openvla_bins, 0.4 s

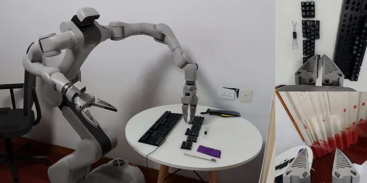R -148 121 1413, 77 51 -38, -63 51 -58, 119. L 317 179 1889, 1 94 34, -94 -11 32, 23. Base. Camera 842, 0 -94 -34

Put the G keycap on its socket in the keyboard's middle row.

128 128 128 128 128 128 253 136 126 126 128 127 128 50 128 128 128
